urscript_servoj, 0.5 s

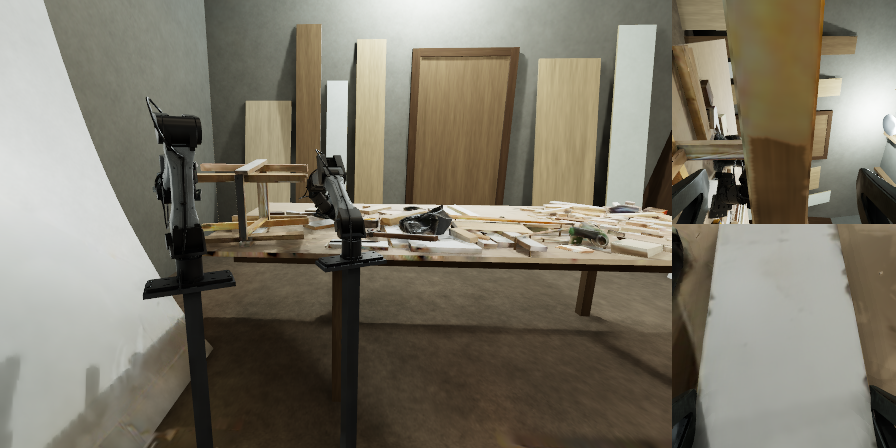R joints -10 150 126 -41 38 59, 559 -432 25, 22 -67 -71, -97 -24 -8, 97. L joints 7 83 28 62 33 -94, 399 184 247, 89 -45 11, -9 5 99, 85. Camera -889 233 333, 89 -41 -20, -42 -91 1
servoj([-0.1671, 2.6193, 2.2061, -0.7161, 0.6705, 1.0356]) # right
rq_move(2) # right
servoj([0.1171, 1.4479, 0.4952, 1.0796, 0.5816, -1.6487]) # left
rq_move(35) # left

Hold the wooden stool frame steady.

servoj([-0.1651, 2.6467, 2.2405, -0.7932, 0.7098, 1.0271]) # right
rq_move(0) # right
